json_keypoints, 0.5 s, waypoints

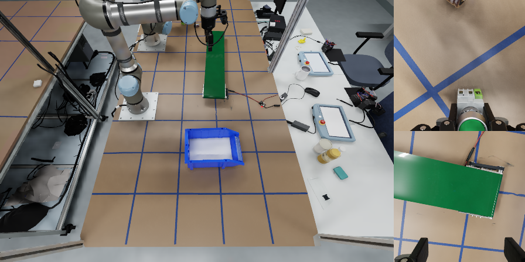R 488 -199 358, 7 -3 -100, 14 -99 4, 87. L 272 688 38, 0 0 -100, -55 -83 0, 31. Camera 428 -1110 986, -1 48 -88, 100 0 -1
{"right": {"points": [479.5, -195.8, 478.0, 480.4, -146.5, 356.2, 495.4, -252.5, 360.6]}, "left": {"points": [271.4, 688.0, 158.4, 257.8, 666.6, 38.4, 285.8, 709.0, 38.4]}}

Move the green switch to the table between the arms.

{"left": {"points": [251.4, 665.1, 194.1, 246.3, 656.4, 74.1, 257.3, 673.1, 74.1]}}
